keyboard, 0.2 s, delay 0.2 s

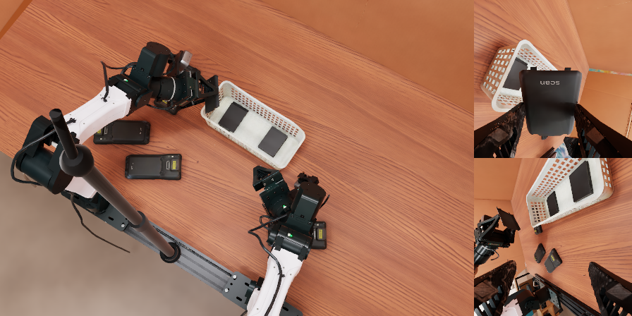R 66 1227 300, -39 58 72, 33 81 -48, 81. L -73 1225 528, 82 56 10, 57 -82 0, 59. Camera 1394, 0 96 28, 100 0 0

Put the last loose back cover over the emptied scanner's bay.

R> d3 f4 s6 k4 q3 l5 L> a10 w13 i1 e2 j8 x11
